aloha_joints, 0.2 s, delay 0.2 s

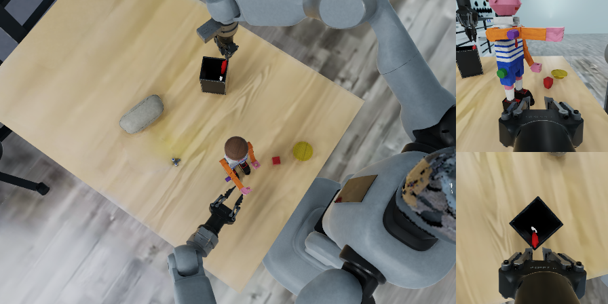R joints -135 -77 53 58 76 -24 -55, 617 -234 146, 1 2 -100, 95 -30 1, 21. L joints 30 -20 48 -96 -46 -20 47, 330 104 84, 0 -93 -37, -100 0 0, 30. Camera 251 250 1356, 14 -18 -97, -82 -57 -1
[0.529, -0.343, 0.844, -1.673, -0.807, -0.357, 0.818, 0.30, -2.356, -1.350, 0.920, 1.013, 1.323, -0.423, -0.958, 0.20]

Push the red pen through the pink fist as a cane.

[0.529, -0.343, 0.844, -1.673, -0.807, -0.357, 0.818, 0.30, -2.382, -1.317, 0.959, 1.021, 1.311, -0.439, -0.934, 0.20]
